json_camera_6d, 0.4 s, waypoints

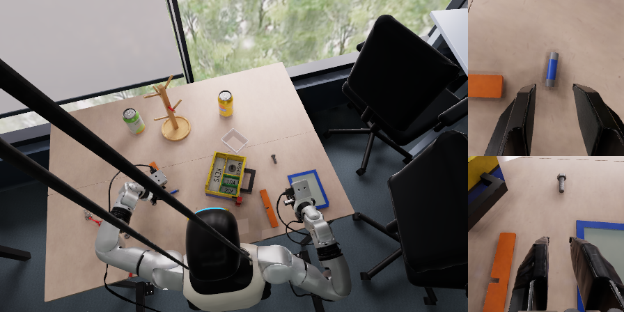R 197 118 994, -26 -46 85, 95 -29 13, 18. L -255 131 1052, 48 9 87, 57 72 -39, 30. Camera 1041, -2 -46 -89
{"right": {"position": [0.197, 0.118, 0.994], "rotation": [-0.180, -0.840, -0.512, 0.949, -0.286, 0.135], "gripper": 0.018}, "left": {"position": [-0.255, 0.131, 1.052], "rotation": [0.666, -0.686, -0.293, 0.571, 0.721, -0.393], "gripper": 0.030}}

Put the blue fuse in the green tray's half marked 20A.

{"right": {"position": [0.197, 0.118, 0.994], "rotation": [-0.179, -0.841, -0.510, 0.949, -0.284, 0.135], "gripper": 0.018}, "left": {"position": [-0.237, 0.138, 1.093], "rotation": [0.623, -0.736, -0.265, 0.636, 0.674, -0.377], "gripper": 0.030}}
